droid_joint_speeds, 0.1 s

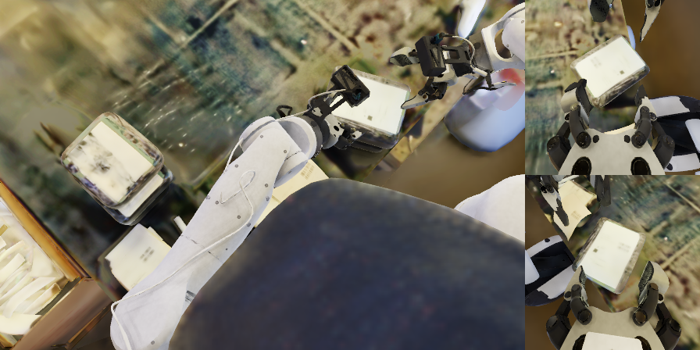R joints -173 -27 152 -91 -66 -57 -33, 243 -480 158, 51 64 -57, 79 -62 0, 98. L joints 21 -109 -1 -59 33 -20 -28, 270 -358 159, -12 -80 -59, -99 15 1, 79. Camera 175 -6 979, 16 -17 -97, -72 -69 0

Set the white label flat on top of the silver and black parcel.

[0.01, -0.27, -0.01, -0.22, -0.69, 0.27, -0.50, 0.19, 0.00, 0.48, -0.02, -0.61, -0.02, 0.07, -0.07, 0.35]
